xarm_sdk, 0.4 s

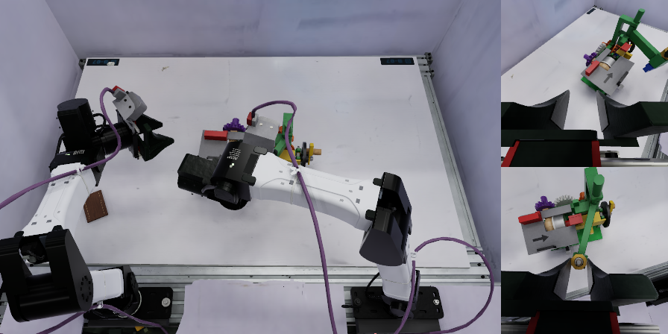R 239 9 217, 73 -25 -63, -34 -94 -2, 30. L 350 224 215, 56 -79 -26, -82 -58 0, 52. Camera -155 3 955, 48 2 -88, 0 -100 -2
right.set_servo_cartesian([238.5, 8.6, 217.1, -178.3, -50.9, -21.3])
right.set_gripper_position(306)
left.set_servo_cartesian([349.9, 223.6, 215.0, -179.0, -74.8, -55.6])
left.set_gripper_position(528)

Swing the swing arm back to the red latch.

right.set_servo_cartesian([239.3, 7.6, 218.9, -178.3, -51.0, -20.1])
right.set_gripper_position(589)
left.set_servo_cartesian([349.8, 223.5, 215.0, -179.1, -74.8, -55.5])
left.set_gripper_position(531)
